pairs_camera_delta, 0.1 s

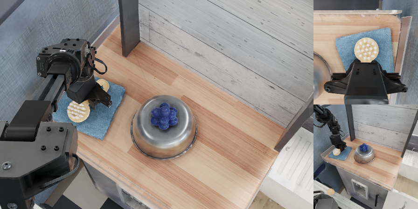R -119 -14 821, 0 40 92, -83 -52 23, 21. Camera 779, 0 -39 -92

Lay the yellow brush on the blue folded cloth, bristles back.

position x=-1 y=+2 z=+4 rotation rx=-0.8 ry=+0.0 rz=-0.8 grip=-21
